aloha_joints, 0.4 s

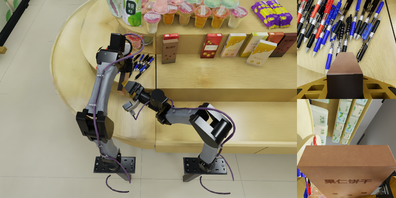R joints 48 100 49 58 -12 -104, 313 163 244, 51 86 10, -27 5 96, 93. L joints -8 97 108 -67 0 0, 412 168 284, 56 -8 -83, -15 -99 0, 22. Camera -162 34 944, 51 3 -86, 1 -100 -2
[-0.146, 1.697, 1.888, -1.163, 0.004, 0.003, 0.23, 0.836, 1.749, 0.850, 1.005, -0.203, -1.815, 1.00]

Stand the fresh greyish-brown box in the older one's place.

[-0.201, 1.699, 1.889, -1.163, 0.005, 0.004, 0.00, 0.836, 1.749, 0.850, 1.007, -0.203, -1.815, 1.00]
